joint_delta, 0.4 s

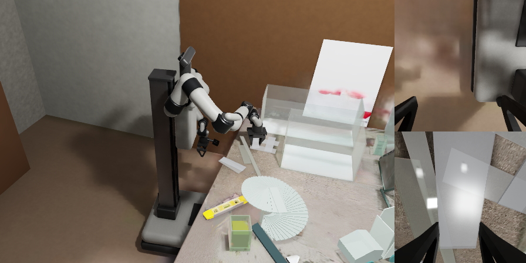R joints -60 27 -77 -112 -14 63 -69, 426 1 60, 1 -1 -100, 97 24 0, 42. L joints 59 60 6 -117 48 40 14, 74 304 -278, 1 0 -100, 0 -100 0, 89. Torso joints 585. Base. Camera 431 -1647 1249, -17 81 -56, 98 20 0

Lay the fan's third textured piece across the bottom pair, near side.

R534399529572506617504458 L500500500500500500500501 B500500500
